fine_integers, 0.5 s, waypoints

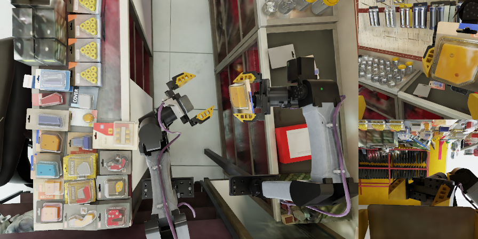R 338 -25 329, 0 95 -30, -100 -1 -3, 88. L 350 86 355, 50 -86 10, -87 -50 3, 92. Camera 273 188 974, 1 -6 -100, -1 -100 6
33755,-2545,32907,-14425,14044,10325,8759,35009,8636,35472,14995,-8304,16253,9200

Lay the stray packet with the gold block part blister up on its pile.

33847,-2303,33570,-14092,13905,10689,7650,32510,5694,37219,13187,-10032,15879,9300
